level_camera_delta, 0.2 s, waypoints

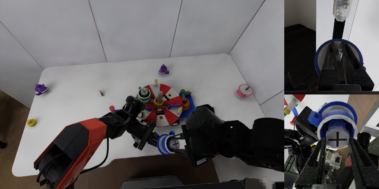R 104 472 98, -47 87 15, 20 28 -94, 29. L 76 538 109, 85 9 -52, 51 11 85, 8. Camera 688, 0 86 51, 100 0 0

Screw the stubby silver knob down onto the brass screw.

R501503501480538505486 L500499500500500500492
